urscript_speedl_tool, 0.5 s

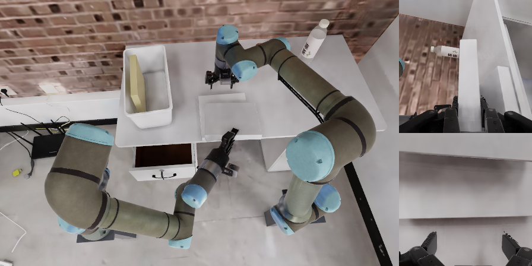R 93 866 678, 0 100 5, -100 0 -5, 88. L 129 814 405, 52 19 83, 0 97 -23, 29. Camera 914, -1 89 45, 100 1 0

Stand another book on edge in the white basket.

speedl(in_tool([0.000, 0.000, 0.000, 0.00, 0.00, 0.00]), a=5) # right
rq_move(0) # right
speedl(in_tool([0.041, -0.106, 0.029, -0.28, 0.08, -0.27]), a=5) # left
rq_move(254) # left
